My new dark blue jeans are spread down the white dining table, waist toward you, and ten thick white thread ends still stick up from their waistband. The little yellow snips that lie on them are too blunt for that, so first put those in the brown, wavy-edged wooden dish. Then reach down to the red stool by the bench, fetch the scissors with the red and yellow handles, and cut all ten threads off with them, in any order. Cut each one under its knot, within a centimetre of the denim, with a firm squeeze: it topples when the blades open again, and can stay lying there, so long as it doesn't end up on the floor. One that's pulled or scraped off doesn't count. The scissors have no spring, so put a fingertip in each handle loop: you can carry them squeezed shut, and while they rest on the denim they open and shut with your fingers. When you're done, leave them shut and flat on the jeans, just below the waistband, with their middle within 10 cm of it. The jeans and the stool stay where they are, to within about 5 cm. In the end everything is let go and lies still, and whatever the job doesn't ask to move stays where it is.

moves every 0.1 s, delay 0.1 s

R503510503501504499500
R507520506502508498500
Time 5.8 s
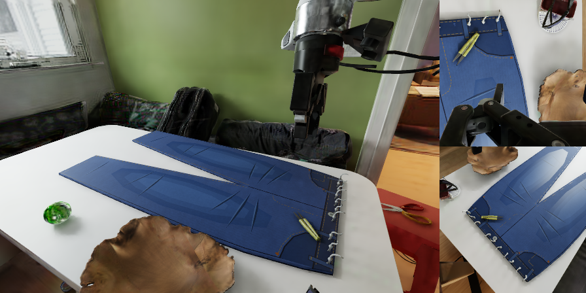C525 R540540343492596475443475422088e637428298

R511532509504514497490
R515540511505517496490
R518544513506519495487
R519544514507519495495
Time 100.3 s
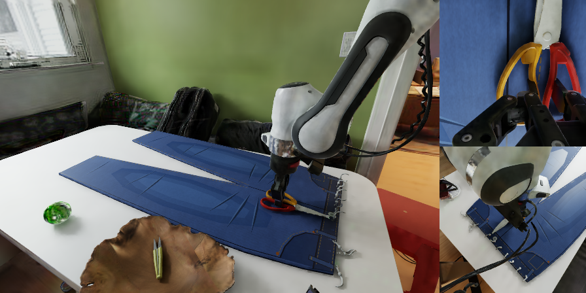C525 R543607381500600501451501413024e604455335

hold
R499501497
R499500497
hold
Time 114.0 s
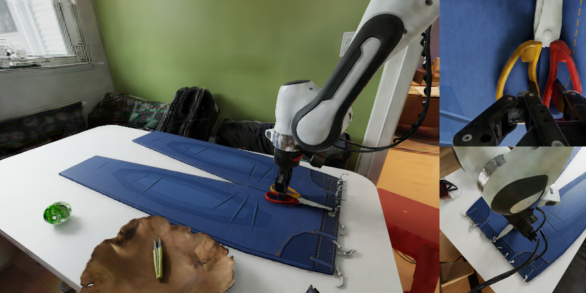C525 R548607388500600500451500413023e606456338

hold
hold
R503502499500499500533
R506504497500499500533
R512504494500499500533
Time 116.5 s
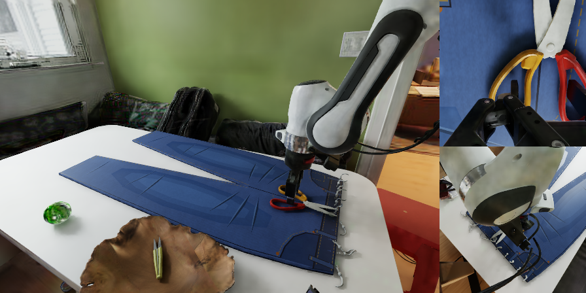C525 R554607385499600501451500413066e609452337

R494505502
R495505501
R495506501
R495506501
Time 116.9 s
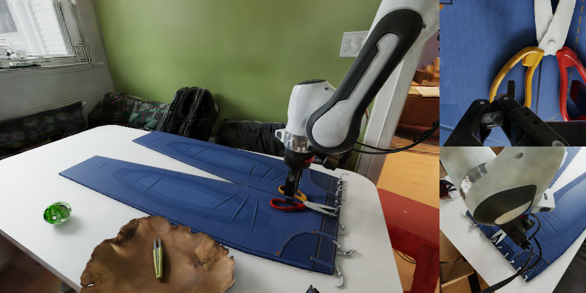C525 R554607385499600501451501413065e609453337

R495505501
R495505500
R496503499
R497502499
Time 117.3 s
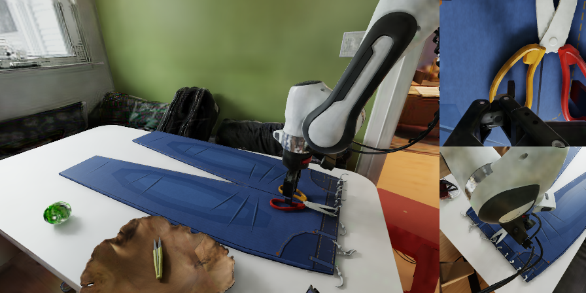C525 R553608386500600500451500413065e608454338

hold
hold
R501498499
R501498499
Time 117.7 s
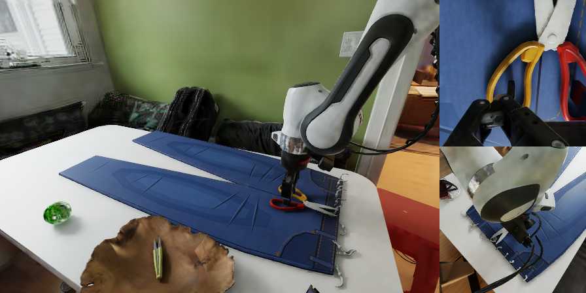C525 R552608386500600500451500413065e608454338

R501498499
R501498499
R501498499
R501498499
R501498499
R501498499
R501498499
R501498499
R501498499
R501499499
R502499499
R502500499
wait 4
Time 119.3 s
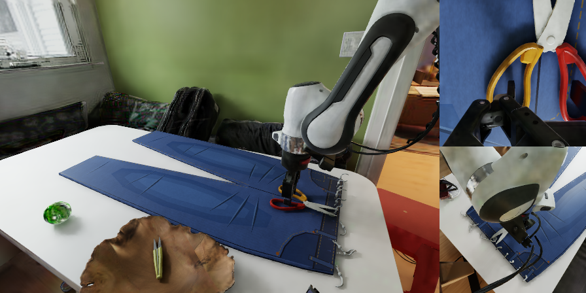C525 R553608385500600500451500413065e608454338

hold
R500500501500500500460
R500500501500500500460
R500500501500500500460
R500500501500500500460
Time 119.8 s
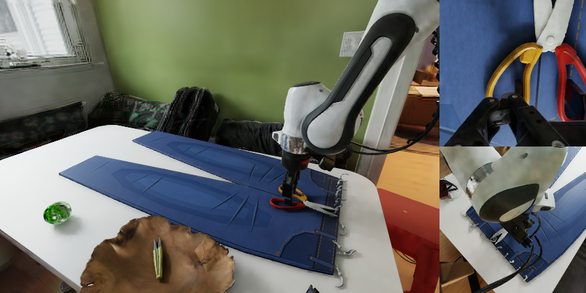C525 R553608385500600500451500413042e608454338

R500500501500500500460
R500500500500500500468
R500501500500500500469
R501501500500500500469
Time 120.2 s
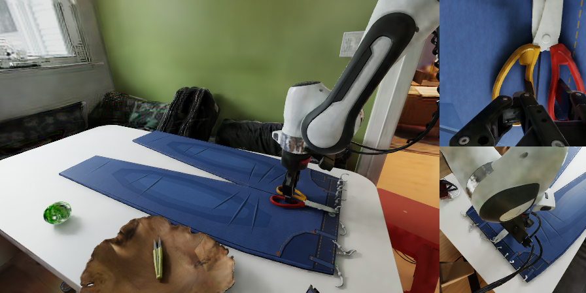C525 R553608385500600500451500413031e608454337

hold
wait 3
R501501500500500500533
R501501500500500500533
R501503500500500500533
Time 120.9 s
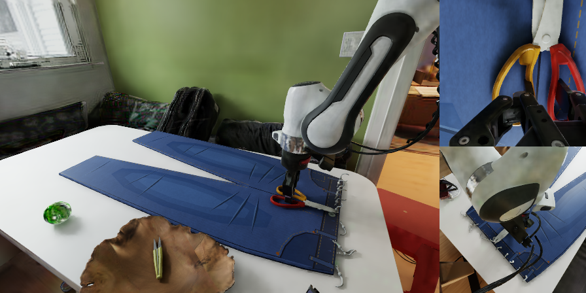C525 R553608385500600500451500413039e608454337

R500504501500500500524
R499504502500500500514
R498503502500500500505
R498503502
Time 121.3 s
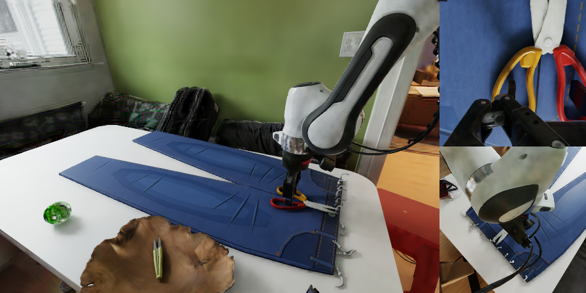C525 R553608385501600500451500413064e608454338

R498503502
R498501502
R498499502
R498499502500500500492
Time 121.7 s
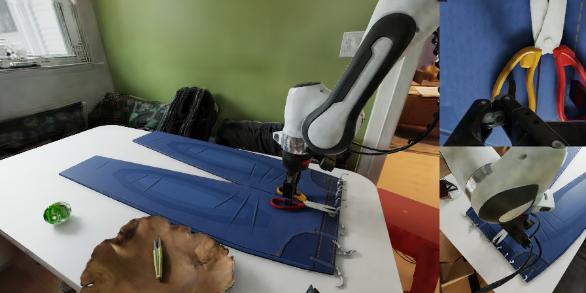C525 R553608385501600500451500413064e608454338

R498499502500500500492
R498499502500500500483
R498498502500500500489
R498499502500500500483
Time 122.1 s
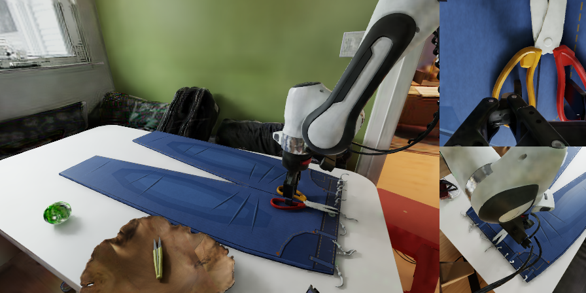C525 R553608385500600500451500413044e608454338

R498499502500500500491
R498499501500500500488
R499499501500500500495
R499500500500500500493
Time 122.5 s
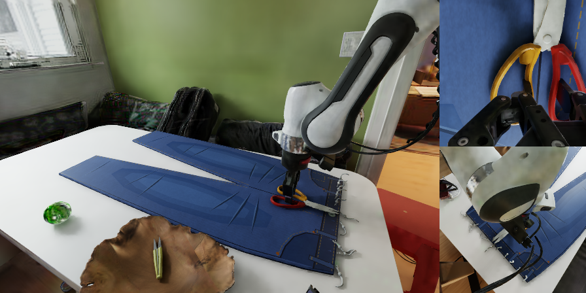C525 R553608386500600500451500413030e608454338

hold
R500500499500500500494
hold
R500500499500500500473
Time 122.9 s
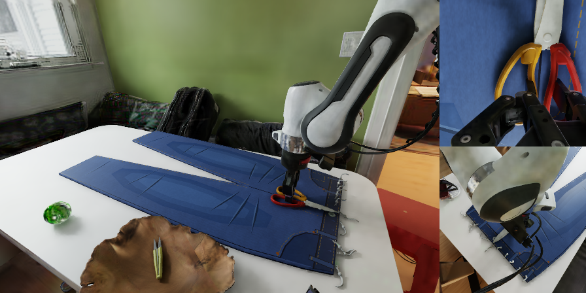C525 R553608386500600500451500413025e608454338

R500501499500500500476
R500501499500500500476
R500501499500500500477
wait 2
R497499504
R494497509
R494497516
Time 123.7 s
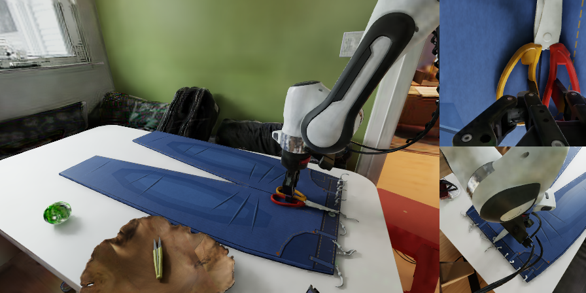C525 R553608386500600500451500413024e608454338

R494497521
R497499522
R499501520
R501502518
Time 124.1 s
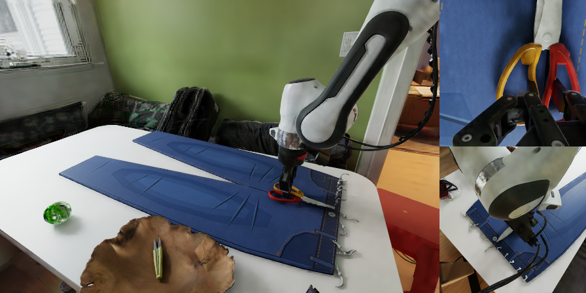C525 R551607390501600500450500414024e608455338

R502503516
R502502515
R503502515500497501490
R503502515500497501490
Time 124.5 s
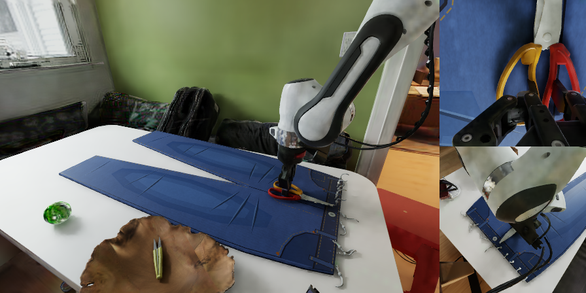C525 R552607393501600500449500414024e608456340

R503502512500497501490
R501501509
R500501506
R499500505
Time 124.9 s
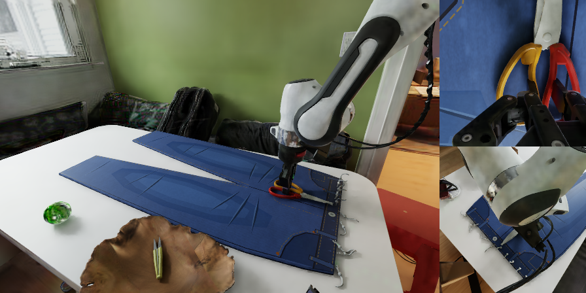C525 R553608395501600500449500414024e609456341

R499500505
R499500505
R499500504
R500500503
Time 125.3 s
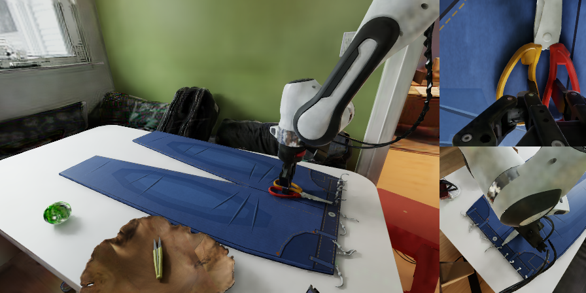C525 R553608396500600500450501413024e609457341

hold
hold
R498500498
R498500498
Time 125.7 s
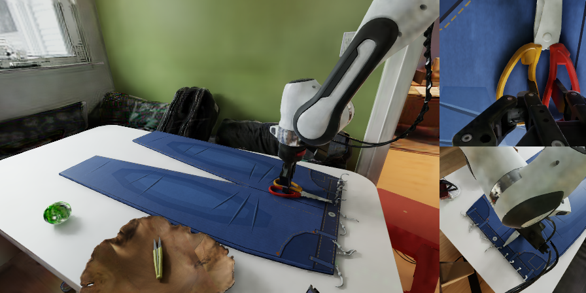C525 R553608397500600500451500413024e609457342

R498500498
hold
hold
hold
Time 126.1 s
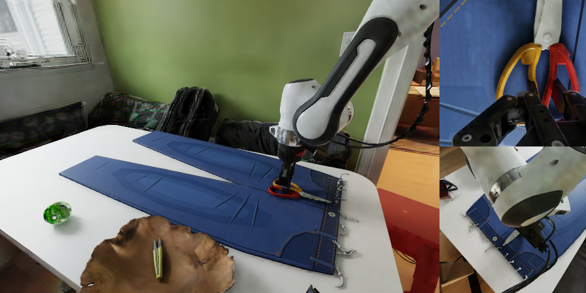C525 R553608396500600500451500413024e609457342

hold
R504501499500500500533
R507502497500500500533
R512502494500500500532
R516503490500500500523
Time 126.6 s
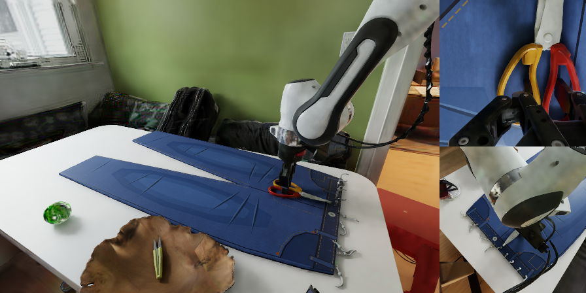C525 R553608396500600500451500413042e609457342

R519502487500500500514
R520501486
R518498487
R518498487
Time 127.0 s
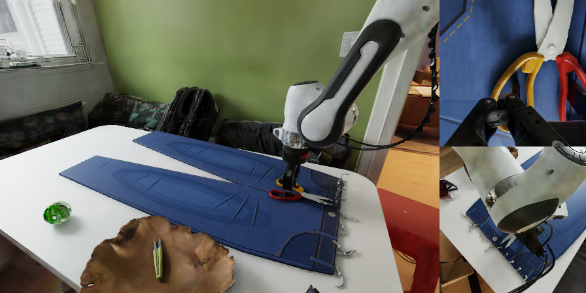C525 R557609395500600499451499413056e610456342

R515498489
R511498490
R509498492
R508498493
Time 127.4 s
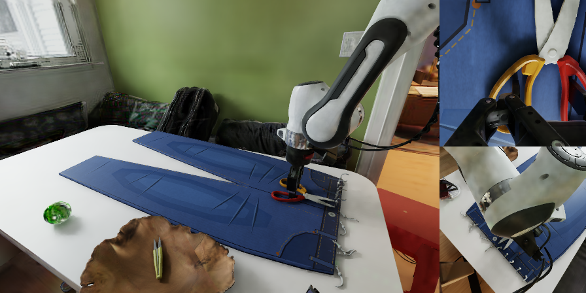C525 R559609393500600499451499413056e611455342

R507498493
R507498493
R503499496
R499499499
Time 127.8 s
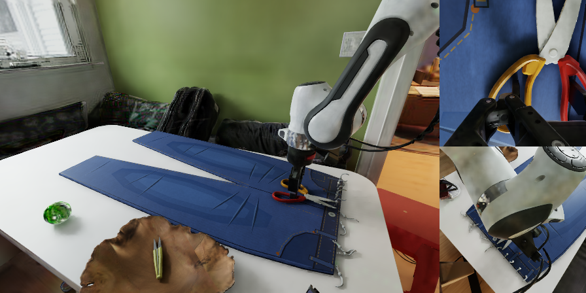C525 R560609392500600499451499413056e611455341

R496499502
R493499505
R490498506
R488498507
R488497507501500500509
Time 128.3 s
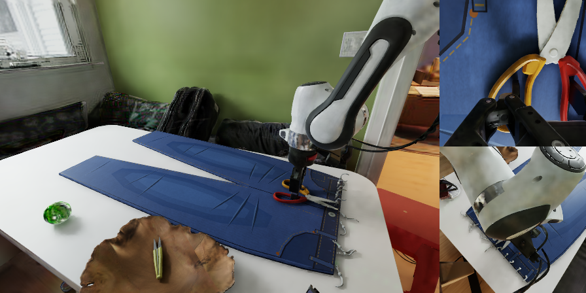C525 R559609392500600499451499413056e611455341

R490497507500500500509
R492498506500500499506
R493498505
R493499505
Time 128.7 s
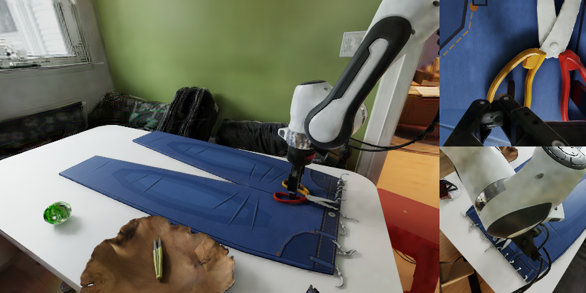C525 R559609393499600500451500413065e611455341

R493499504
R493499504
R494499504
R495501503
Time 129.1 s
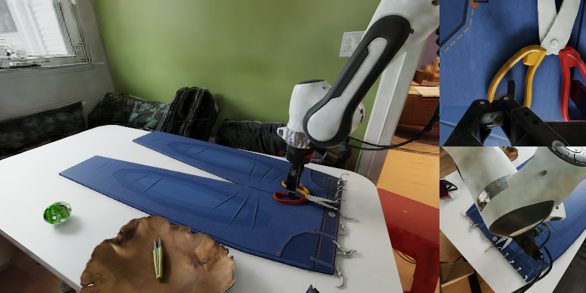C525 R558608393500600500451500413065e611455341

R498502502
R500503501
R501504501
R501503501
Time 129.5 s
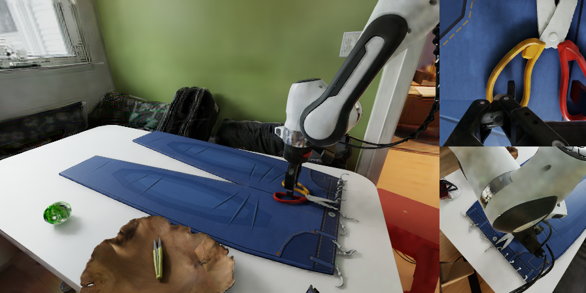C525 R557608393500600499452499412065e610455341

R501502501
hold
hold
hold
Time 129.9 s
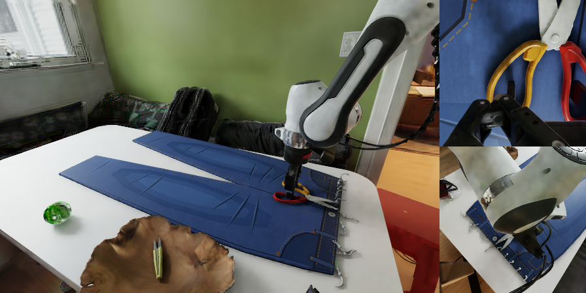C525 R557609394501600499451500413065e610456341

hold
hold
hold
hold
R500499501501500501460
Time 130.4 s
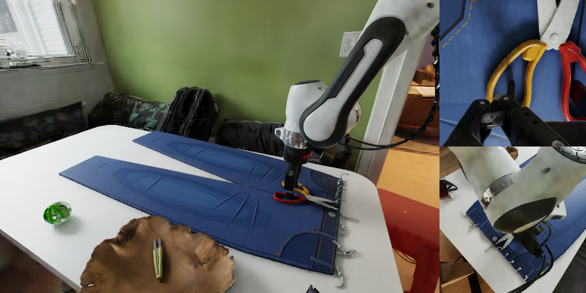C525 R557609394501600499451500413065e610456341

R500499500501500501460
R500499500501500501460
R501499499500500500460
R502499499500500500460
